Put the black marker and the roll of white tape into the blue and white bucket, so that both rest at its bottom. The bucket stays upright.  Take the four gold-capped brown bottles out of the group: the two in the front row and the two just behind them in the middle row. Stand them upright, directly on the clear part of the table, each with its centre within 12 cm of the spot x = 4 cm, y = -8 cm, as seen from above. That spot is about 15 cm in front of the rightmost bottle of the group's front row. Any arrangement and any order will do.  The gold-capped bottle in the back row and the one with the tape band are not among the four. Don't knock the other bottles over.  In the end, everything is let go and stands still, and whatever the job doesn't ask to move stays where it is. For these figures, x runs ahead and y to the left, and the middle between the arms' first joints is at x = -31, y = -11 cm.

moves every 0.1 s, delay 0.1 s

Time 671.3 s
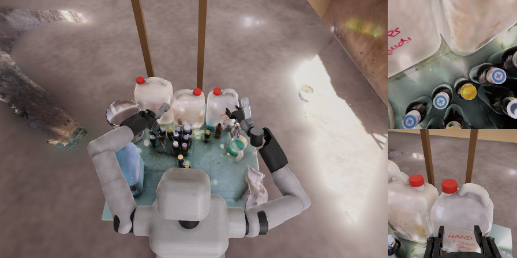C557 R555745445470535589595500532049e611745318 L453801433510597521588501453029e409701356

L515466470
L516466467
L517466466
L514472471
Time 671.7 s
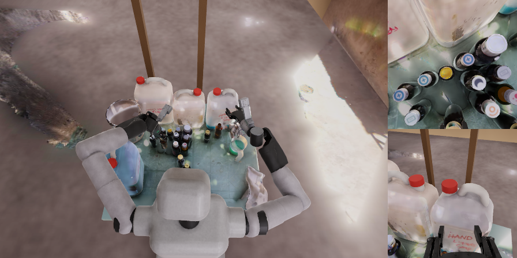C557 R555745445470535589595500532049e611745318 L458789419511597520588500453029e403694351

L512477477
L506487488
L503494497
L500497501
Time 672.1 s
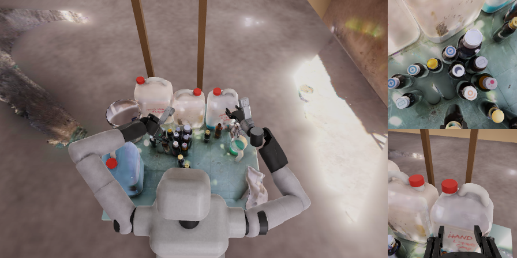C557 R555745445470535589595500532049e611745318 L461784413511597521588500452029e401689347

L500497500
L500497500
L501498500
hold
hold
